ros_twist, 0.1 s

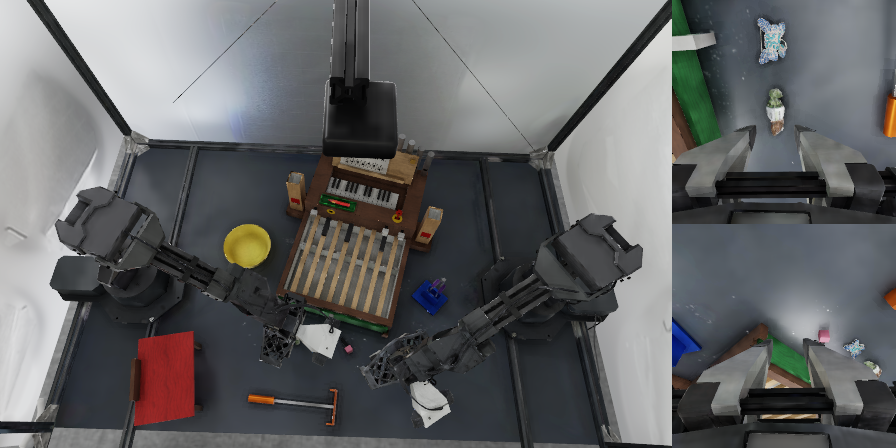R -156 -118 89, 17 12 -98, -55 84 0, 30. L -115 108 56, 0 0 -100, -95 31 0, 38. Camera -283 6 998, 43 0 -90, 4 -100 2

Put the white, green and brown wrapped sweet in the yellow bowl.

right_twist: {linear: {x: 0.000, y: 0.000, z: 0.000}, angular: {x: 0.00, y: 0.00, z: 0.00}}
right_gripper: {position: 0.030}
left_twist: {linear: {x: 0.001, y: 0.000, z: -0.093}, angular: {x: 0.00, y: -0.03, z: 0.01}}
left_gripper: {position: 0.039}
